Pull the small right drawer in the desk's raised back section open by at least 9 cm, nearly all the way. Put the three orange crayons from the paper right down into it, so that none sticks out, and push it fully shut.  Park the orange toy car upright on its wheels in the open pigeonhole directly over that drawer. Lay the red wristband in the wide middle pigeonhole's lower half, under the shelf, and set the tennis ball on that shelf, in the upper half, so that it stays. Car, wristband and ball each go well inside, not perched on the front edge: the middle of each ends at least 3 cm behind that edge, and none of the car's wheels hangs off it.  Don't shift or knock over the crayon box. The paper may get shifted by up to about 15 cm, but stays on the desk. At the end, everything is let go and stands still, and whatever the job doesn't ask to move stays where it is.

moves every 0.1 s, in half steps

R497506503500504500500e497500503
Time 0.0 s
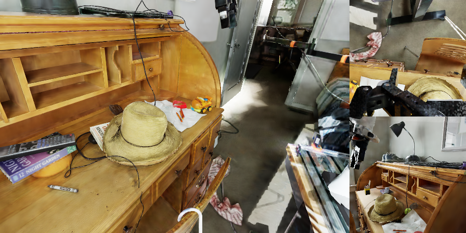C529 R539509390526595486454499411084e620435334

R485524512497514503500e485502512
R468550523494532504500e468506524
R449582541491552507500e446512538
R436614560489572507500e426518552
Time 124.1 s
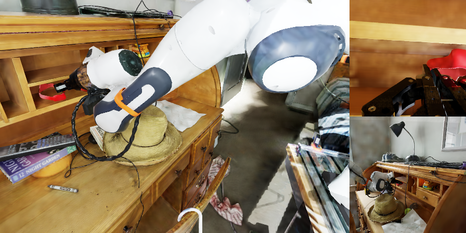C529 R403562403419539545453503412002e546506335

R486508508496500505499
R491506507496500505499
R494506506
R496506505
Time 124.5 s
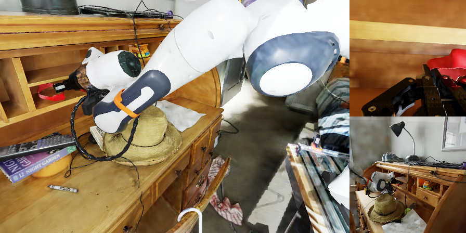C529 R402562403419538545453503412002e546508336

R495506502
R497506503
R497504501
hold
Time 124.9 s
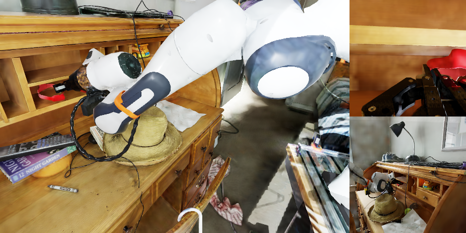C529 R401563404419538544452501412002e546509337

hold
hold
hold
hold
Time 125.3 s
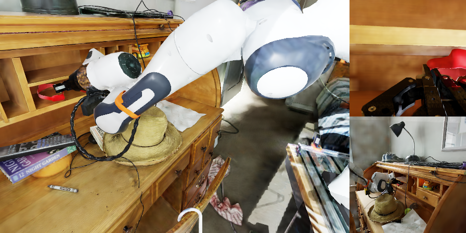C529 R401563404419538544453501412002e546509337

hold
R501500498500500500525
R501500498500500500525
R501500498500500500522
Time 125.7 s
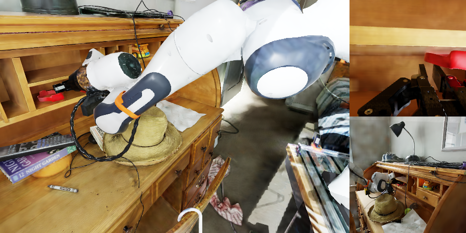C529 R401563404419538544453500412017e546509337

R500500500500500500513
R502498501500500500505
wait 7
R508496496501502498500
R514494490
R533490480498502495500
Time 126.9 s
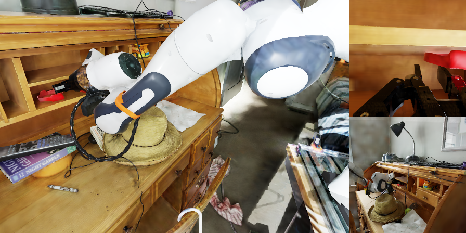C529 R401563403418538544453500412027e546508337

R551486472496502492500
R576484462492504486500
R593482455490504479500
R611484453488506474500
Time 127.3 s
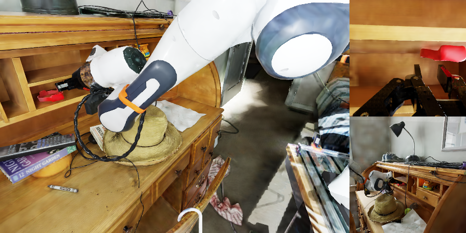C529 R407560399420541544452499412027e547497333

R623486455486506469500
R628490457483506464500
R630498471477512464540
R630502481473520464540
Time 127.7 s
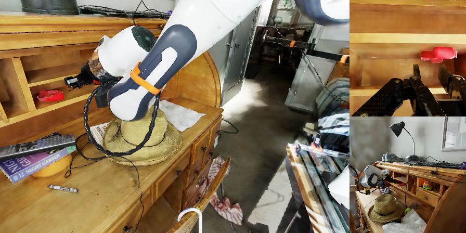C529 R420558395427553543448498414033e553480328

R617508500470530472540
R601512520466540481534
R586516531465548490526
R575518540467550492517
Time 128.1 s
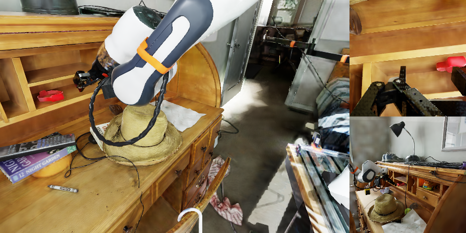C529 R432559397440566545434490425067e558471323

R565516543468552495509
R558512545469552497500
R554510545468552499500
R550512544470554500500
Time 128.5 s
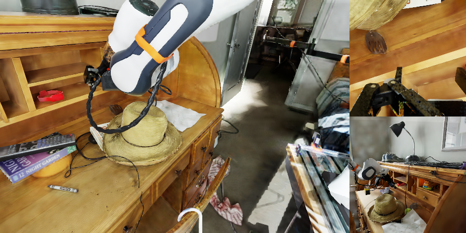C529 R440562403452575546418481446072e559470320

R546512544470554500500
R540510542472552501500
R534508542472552501500
R530506541472552501500
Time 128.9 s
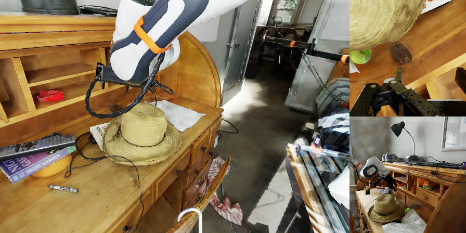C529 R448564409463581545408476468072e559470319

R527506542472552501500
R525508543472552501500
R523522553472552501500
R524534564474552501500
